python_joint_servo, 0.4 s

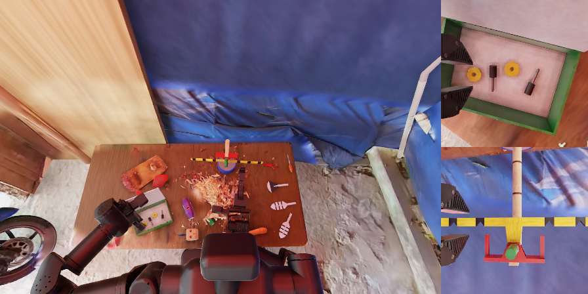R joints -1 -18 62 -116 108 69 27, 447 -87 238, 99 -12 1, -1 0 100, 31. L joints 67 77 48 -131 18 66 -57, 238 429 49, -9 -6 -99, -79 -60 11, 32. Camera 64 8 1268, 45 1 -90, -1 -100 -1
right.servo_j([-0.018, -0.318, 1.078, -2.027, 1.880, 1.205, 0.478])
right.gripper.move(0.031)
left.servo_j([1.161, 1.351, 0.831, -2.286, 0.314, 1.146, -0.993])
left.gripper.move(0.032)

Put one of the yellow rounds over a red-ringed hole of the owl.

right.gripper.move(0.032)
left.servo_j([1.135, 1.377, 0.786, -2.266, 0.364, 1.141, -0.932])
